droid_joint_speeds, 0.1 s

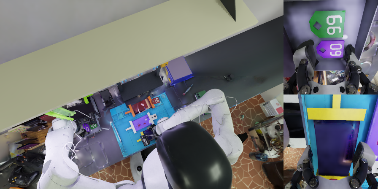R joints -20 -57 -13 -122 -35 5 65, 199 1 17, -2 31 -95, 100 3 -1, 96. L joints -48 -55 89 -87 38 -42 16, 414 385 130, 0 -19 -98, -100 0 0, 61. Camera 190 89 1228, 24 -11 -96, -41 -91 0

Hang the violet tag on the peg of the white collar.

[0.18, 0.05, 0.20, -0.25, 0.26, 0.05, 0.24, 0.20, -0.01, 0.00, 0.04, 0.00, 0.01, 0.04, 0.06, 0.64]
